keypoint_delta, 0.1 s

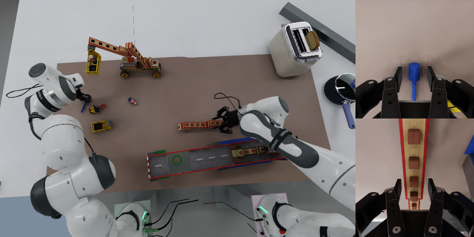R 208 863 176, -57 82 -4, 8 1 -100, 47. L -532 915 326, 0 100 1, 97 0 -25, 43. Camera 934, 1 97 23, 100 -1 0

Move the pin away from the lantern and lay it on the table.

R500500500500500505500500496 L501501499496499500505500498
